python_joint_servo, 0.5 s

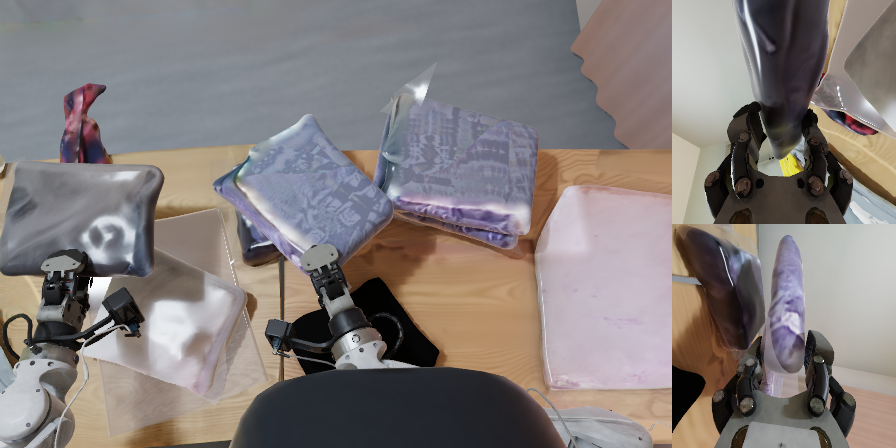R joints -65 -62 17 -113 -146 -9 55, 390 32 191, 90 36 -22, 21 7 97, 57. L joints 144 -18 -106 -120 115 17 -25, 391 420 203, 94 0 -34, -34 0 -94, 52. Camera 180 10 1051, 30 -1 -95, -4 -100 0
right.servo_j([-1.138, -1.079, 0.288, -1.979, -2.547, -0.156, 0.955])
right.gripper.move(0.057)
left.servo_j([2.515, -0.306, -1.850, -2.093, 2.006, 0.304, -0.431])
left.gripper.move(0.052)

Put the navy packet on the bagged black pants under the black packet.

right.servo_j([-1.136, -1.309, 0.287, -1.686, -2.598, -0.098, 0.977])
right.gripper.move(0.020)
left.gripper.move(0.012)
